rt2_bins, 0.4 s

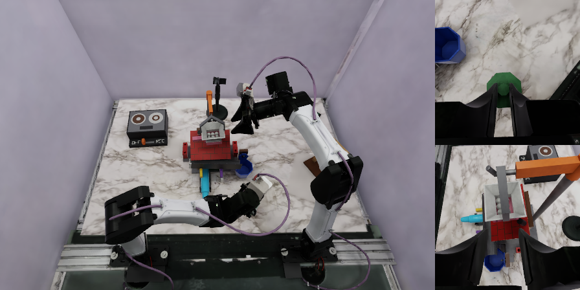R 375 -34 293, 4 92 -39, 100 -4 0, 46. L 170 -108 108, 58 -63 -51, -74 -67 -1, 16. Camera -158 45 954, 56 -2 -83, -2 -100 2

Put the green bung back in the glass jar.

0 128 128 128 128 128 128 118 128 128 119 128 128 128 255
